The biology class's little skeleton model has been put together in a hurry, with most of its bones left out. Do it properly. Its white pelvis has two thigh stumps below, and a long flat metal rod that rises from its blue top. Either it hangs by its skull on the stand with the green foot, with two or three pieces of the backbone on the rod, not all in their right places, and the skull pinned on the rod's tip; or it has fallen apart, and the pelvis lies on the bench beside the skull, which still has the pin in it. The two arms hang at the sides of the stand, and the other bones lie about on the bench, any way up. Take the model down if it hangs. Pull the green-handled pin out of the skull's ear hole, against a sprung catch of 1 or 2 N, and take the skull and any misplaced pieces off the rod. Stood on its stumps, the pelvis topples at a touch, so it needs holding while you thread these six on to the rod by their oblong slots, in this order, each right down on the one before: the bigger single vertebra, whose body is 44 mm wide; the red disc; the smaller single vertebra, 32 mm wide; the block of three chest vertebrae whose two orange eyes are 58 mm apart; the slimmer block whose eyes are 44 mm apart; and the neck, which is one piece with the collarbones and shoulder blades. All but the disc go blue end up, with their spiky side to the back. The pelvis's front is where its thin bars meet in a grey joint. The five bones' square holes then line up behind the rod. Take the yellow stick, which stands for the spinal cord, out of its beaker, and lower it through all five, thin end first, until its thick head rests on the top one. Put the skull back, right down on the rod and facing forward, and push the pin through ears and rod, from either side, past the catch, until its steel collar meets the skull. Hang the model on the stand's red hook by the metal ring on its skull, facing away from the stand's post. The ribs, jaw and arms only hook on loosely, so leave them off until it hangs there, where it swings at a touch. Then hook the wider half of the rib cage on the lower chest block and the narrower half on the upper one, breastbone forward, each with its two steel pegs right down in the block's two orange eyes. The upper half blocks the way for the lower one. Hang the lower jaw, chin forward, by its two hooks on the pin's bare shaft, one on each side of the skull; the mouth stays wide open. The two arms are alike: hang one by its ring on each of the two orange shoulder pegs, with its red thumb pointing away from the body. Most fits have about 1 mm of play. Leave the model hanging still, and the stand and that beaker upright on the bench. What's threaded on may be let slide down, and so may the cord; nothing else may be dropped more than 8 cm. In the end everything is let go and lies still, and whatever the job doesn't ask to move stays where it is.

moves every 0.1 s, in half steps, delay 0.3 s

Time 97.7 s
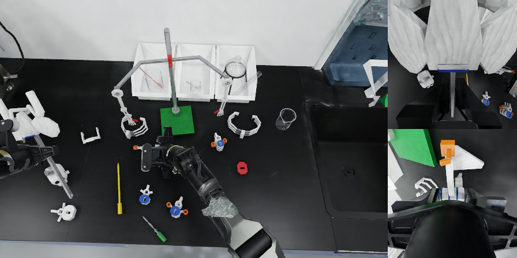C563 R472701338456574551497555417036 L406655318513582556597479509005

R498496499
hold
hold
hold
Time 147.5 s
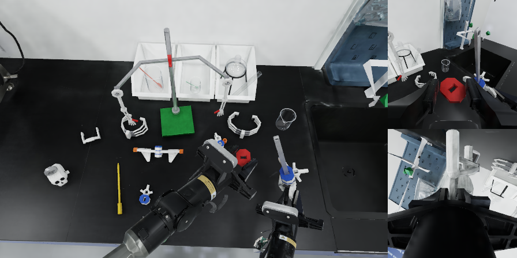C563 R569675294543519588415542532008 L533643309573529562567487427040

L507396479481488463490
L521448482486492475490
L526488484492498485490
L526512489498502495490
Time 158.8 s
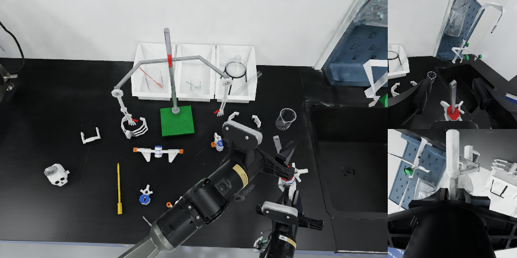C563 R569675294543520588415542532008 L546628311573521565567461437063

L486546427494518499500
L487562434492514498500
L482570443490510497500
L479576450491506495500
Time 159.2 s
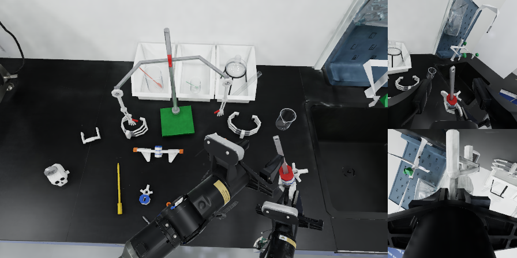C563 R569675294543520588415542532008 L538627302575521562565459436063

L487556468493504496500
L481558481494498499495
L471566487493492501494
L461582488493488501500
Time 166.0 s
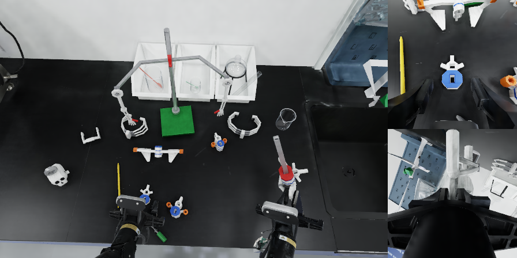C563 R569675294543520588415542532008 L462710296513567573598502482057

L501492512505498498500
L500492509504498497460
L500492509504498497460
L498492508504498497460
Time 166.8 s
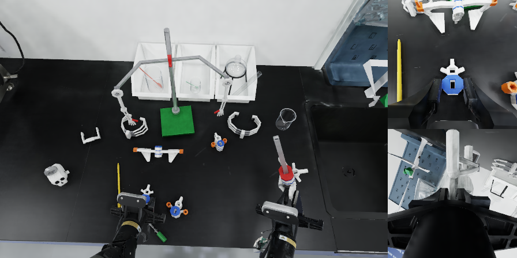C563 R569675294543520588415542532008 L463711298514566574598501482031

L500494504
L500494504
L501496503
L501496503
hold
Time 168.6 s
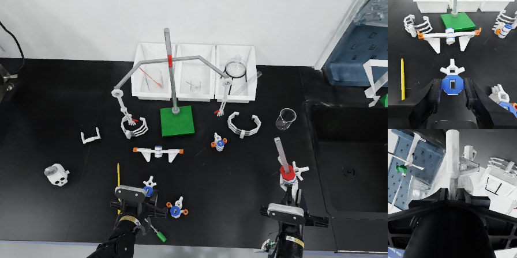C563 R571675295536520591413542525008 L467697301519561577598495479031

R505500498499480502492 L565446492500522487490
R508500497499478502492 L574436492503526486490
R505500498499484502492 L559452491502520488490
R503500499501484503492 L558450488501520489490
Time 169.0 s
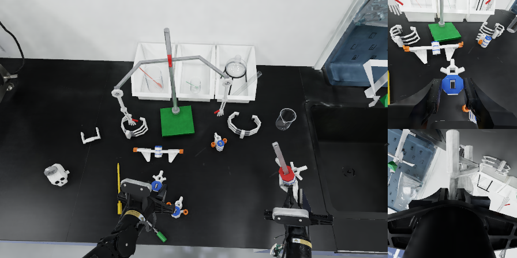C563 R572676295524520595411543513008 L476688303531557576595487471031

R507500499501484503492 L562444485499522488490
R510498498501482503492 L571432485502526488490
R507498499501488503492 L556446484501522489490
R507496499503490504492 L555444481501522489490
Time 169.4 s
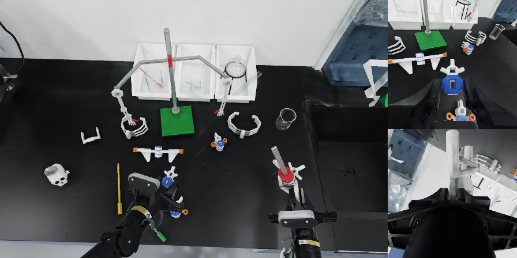C563 R573676295513521597410543502008 L485680304541553574591482463031

R510496498503492504492 L559438479501524489490
R513496500502492505492 L568426479502526488490
R511494501503494506492 L554442479500522491490
R510492503503498506492 L552440478500522491490
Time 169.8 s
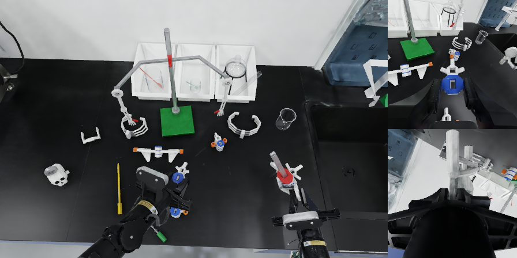C563 R573677295503522598410544493008 L493672304551549571586477454031

R512490504506500505492 L555436477501522494490
R515488506506502505492 L560426475501524494490
R514488507505504507492 L548448478500520496490
R512488507505506507492 L544452480499518497490
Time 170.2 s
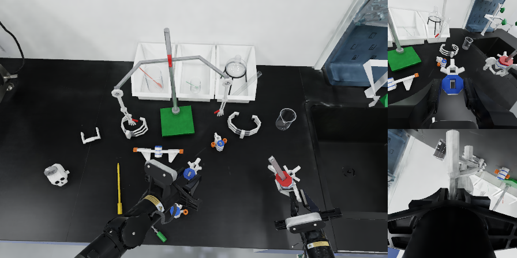C563 R573678294496523597411544486008 L501662303560545566580474445031

R514488507505506507492 L550446483500520496490
R512490507504506505492 L557432482501522494490
R510494503 L543444482502518496490
R504498500 L543444482502516496490
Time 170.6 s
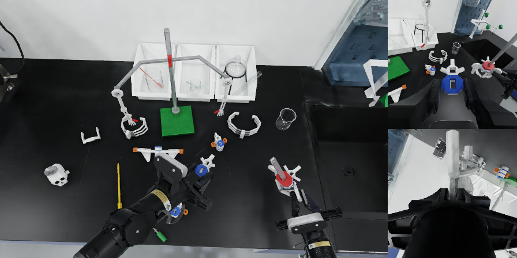C563 R573677294495522597411543485008 L509652302567542561573473437031

L548438482502518496490
L555428481502520496490
L541442483502516496490
L539440482504514497490
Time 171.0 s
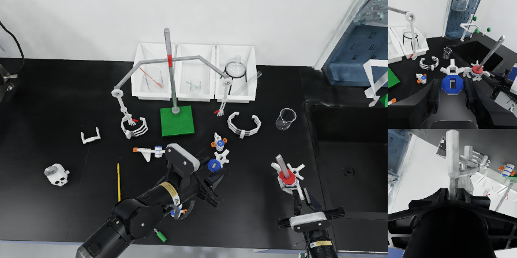C563 R575676295497521598410542488008 L516643302573539556567474431031

L543432482504516497490
L550420481505516496490
L535438480502512496490
L535436480504512497490
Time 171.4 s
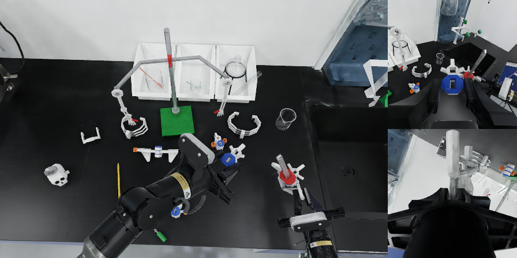C563 R575676295497521598410542488008 L523634302578537551561476425031

L540428480506514497490
L537430481506512497490
L541428478509512496490
L544428480509510496490
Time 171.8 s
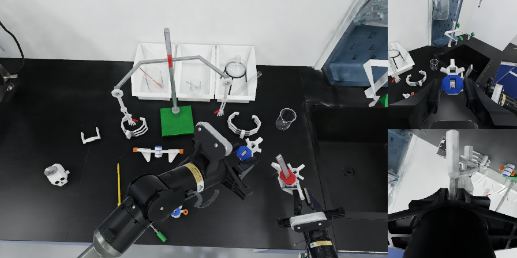C563 R575676295497521598410542488008 L530625302581536547556478420031

L531444480506508497490
L532466483504506497490
L534478486503504495490
L528476485503504495490
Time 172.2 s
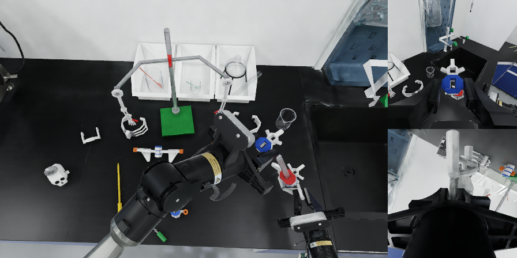C563 R575676295497521598410542488008 L538618303583534544552483416031

L522480484501504494490
L513480484502502492490
L511476483502502492490
L508470484503502490490
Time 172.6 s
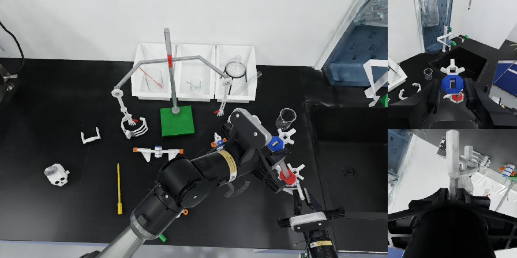C563 R575676295497521598410542488008 L545620304583535543551485415031

L507466483503502490490
L504462484506502489490
L507460483506502489490
L508464484506502489490
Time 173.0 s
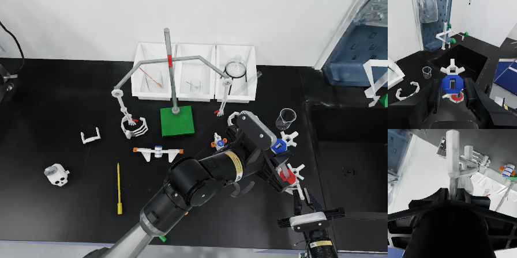C563 R575676295497521598410542488008 L547624305583537542551484415031

L507466483503502490490
L503464481503502490490
L500458478503502490490
L496450478504502488490
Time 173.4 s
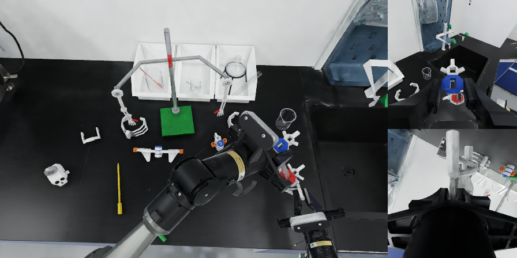C563 R575676295497521598410542488008 L549625306583536543551485415031

L496448478504502488490
L495450479506502489490
L494452481503502490490
L494460481502502492490
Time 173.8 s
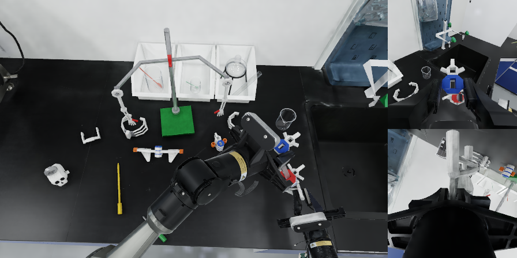C563 R575676295497521598410542488008 L550627306583537543551484415031

L495474488
L497488494
hold
L501506503
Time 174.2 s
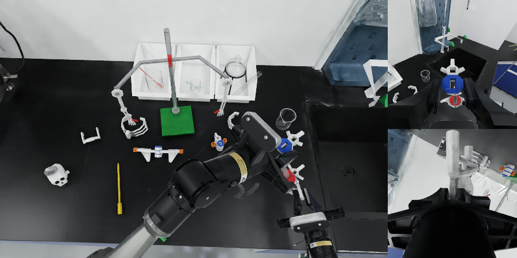C563 R575676295497521598410542488008 L549622304584533543550484415031

L501506503
L501506503
L501508503
L501508503
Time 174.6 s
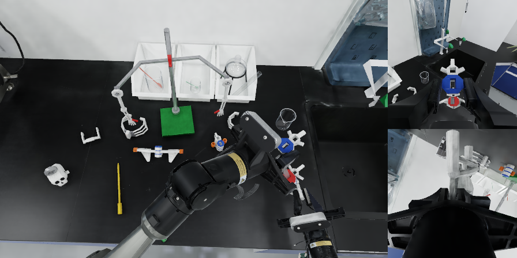C563 R575676295497521598410542488008 L549620303585532543549484414031

L501506503
L501506503
L501506503
hold
hold
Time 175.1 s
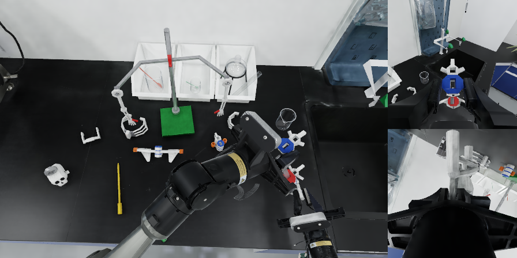C563 R575676295497521598410542488008 L549620303585532542549484414031

hold
L495504502
L490504502
L486500497
L480488492505500496490
L476486490505500496490
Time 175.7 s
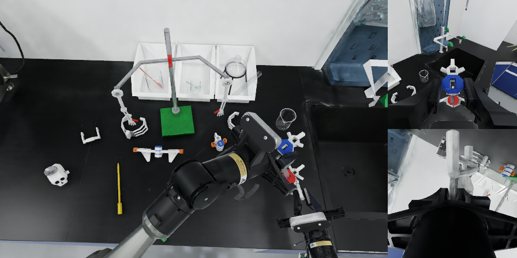C563 R575676295497521598410542488008 L550623303584534542549483415031

L478486491505500496490
L481484492503500495490
L488488493
L494492495
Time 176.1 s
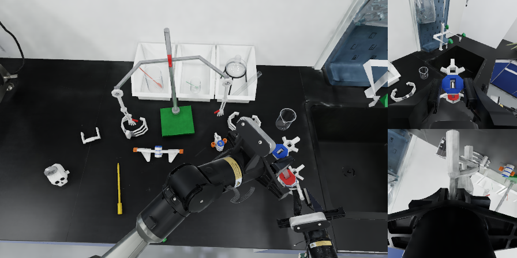C563 R574676295497521598410542488008 L547625302584534541549482415031

L499496497
L501496498
L501494498
L499492497
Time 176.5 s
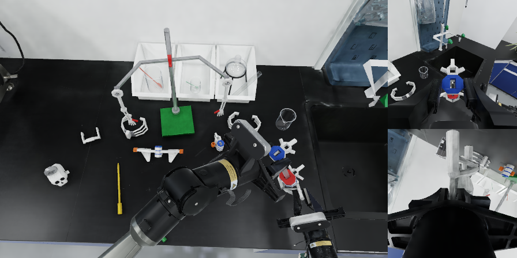C563 R574676295497521598410542488008 L546625301585533541549482415031

L499490497
L497490496
L497488496
L497488496
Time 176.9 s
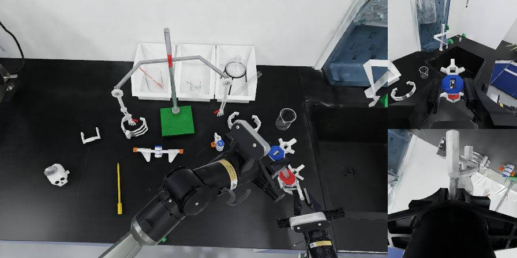C563 R574676295497521598410542488008 L546625302585533541549482415031

L499490497
L499492497
L500496500
hold
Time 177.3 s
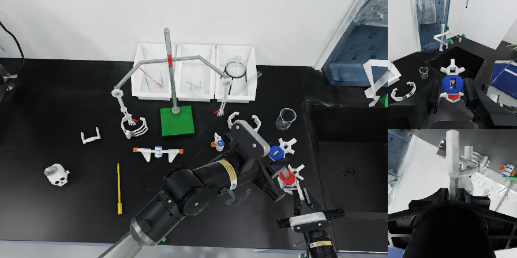C563 R574676295497521598410542488008 L546625301585533542549482415031

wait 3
L503502499500502500490
L503504499
L503506499
L504512502
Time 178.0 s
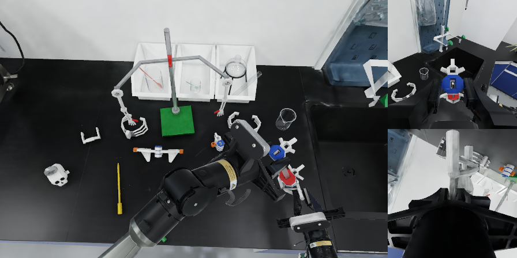C563 R574676295497521598410542488008 L546624301585532542549482414031

L505518503
L507522504
L510522503
L509516500
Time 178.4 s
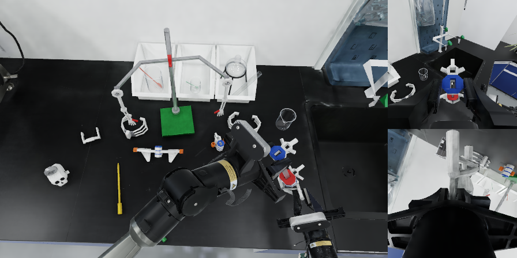C563 R574676295497521598410542488008 L546624301586531541548482414031

L509518500
L509524500
L509524500
L508518497
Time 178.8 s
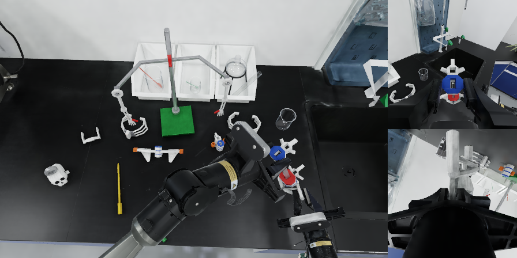C563 R574676295497521598410542488008 L547626302586531541548482414031

R499496502 L505512494
R499496502 L505512494
L505512496
L505512496
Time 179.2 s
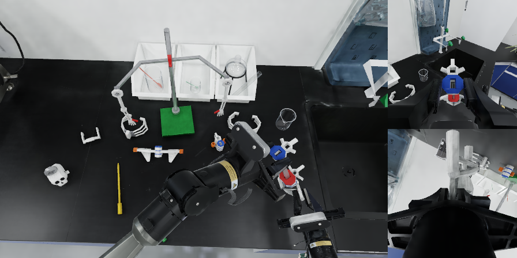C563 R575677295497522598410541488008 L547626302586530542548482414031

L505514494
L505514494
L505514496
L505512496
L505512496
L505512496
L503508499
R501506498 L500504504
R501510498 L497502505
R501510498 L498500504
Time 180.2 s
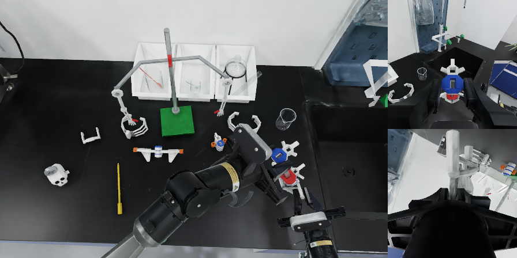C563 R575675295497519598410542489008 L548627301586531541547482414031

R501508498 L498498504
R501508498 L498498504
R501508498 L498498504
R501506498 L498498504
R501506498 L498498504
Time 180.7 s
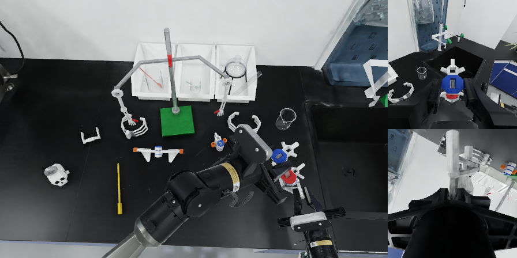C563 R575675295497519598410542489008 L548628301586532540547482414031

R501506498
R501504498
hold
hold
